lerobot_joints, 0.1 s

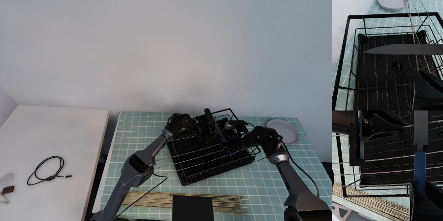R joints 9 87 -75 17 66 -11, 334 -206 215, 26 29 -92, 24 -94 -23, 15. L joints -35 135 -136 -33 58 47, 426 -143 184, 18 -72 -68, -97 -25 1, 3. Camera -50 53 925, 63 4 -77, 6 -100 0
{"right_j1.pos": 8.8, "right_j2.pos": 87.5, "right_j3.pos": -75.0, "right_j4.pos": 17.1, "right_j5.pos": 65.8, "right_j6.pos": -10.6, "right_grip.pos": 15, "left_j1.pos": -35.0, "left_j2.pos": 135.0, "left_j3.pos": -135.6, "left_j4.pos": -32.9, "left_j5.pos": 57.5, "left_j6.pos": 47.1, "left_grip.pos": 3}

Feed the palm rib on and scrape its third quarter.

{"right_j1.pos": 10.9, "right_j2.pos": 87.8, "right_j3.pos": -71.5, "right_j4.pos": 17.2, "right_j5.pos": 61.9, "right_j6.pos": -10.2, "right_grip.pos": 0, "left_j1.pos": -35.0, "left_j2.pos": 135.0, "left_j3.pos": -135.6, "left_j4.pos": -32.9, "left_j5.pos": 57.5, "left_j6.pos": 47.1, "left_grip.pos": 0}
